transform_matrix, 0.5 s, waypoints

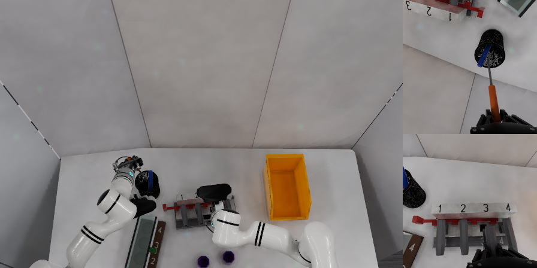R 418 -3 123, 34 3 -94, 10 -100 0, 18. L 571 268 252, 70 4 -72, -28 94 -22, 15. Camera 56 58 1359, 48 -2 -88, -3 -100 0
right matrix: 0.934 0.097 0.343 0.418 0.092 -0.995 0.033 -0.003 0.344 0.001 -0.939 0.123; gripper: 0.018
left matrix: -0.663 -0.278 0.696 0.571 -0.351 0.936 0.039 0.268 -0.661 -0.219 -0.717 0.252; gripper: 0.015

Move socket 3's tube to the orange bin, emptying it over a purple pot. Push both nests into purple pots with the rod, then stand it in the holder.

right matrix: 0.907 0.207 0.366 0.408 0.186 -0.978 0.094 -0.003 0.378 -0.018 -0.926 0.117; gripper: 0.000
left matrix: -0.699 -0.283 0.657 0.548 -0.408 0.912 -0.041 0.250 -0.588 -0.297 -0.752 0.253; gripper: 0.000
